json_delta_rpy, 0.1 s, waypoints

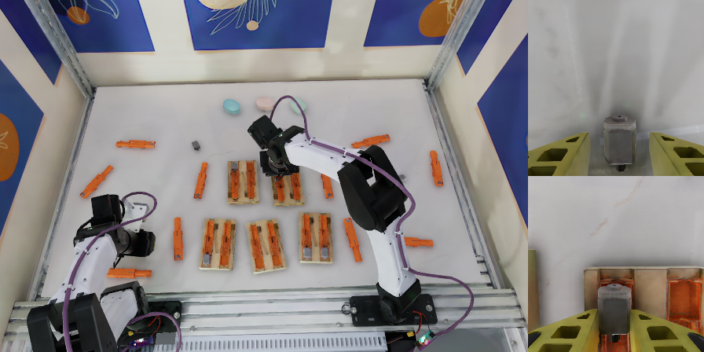R 395 -46 36, 36 1 -93, 4 -100 1, 19. L 188 329 15, 34 -4 -94, -13 -99 0, 35. Camera -178 -4 954, 51 0 -86, -3 -100 -2

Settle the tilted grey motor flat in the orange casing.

{"right": {"position": {"x": 3.3, "y": 1.2, "z": 7.3}, "rotation": {"roll": 0.6, "pitch": -1.0, "yaw": -0.2}, "grip": 0.05}, "left": {"position": {"x": -0.2, "y": 0.9, "z": 0.3}, "rotation": {"roll": 0.2, "pitch": 0.0, "yaw": -0.2}}}
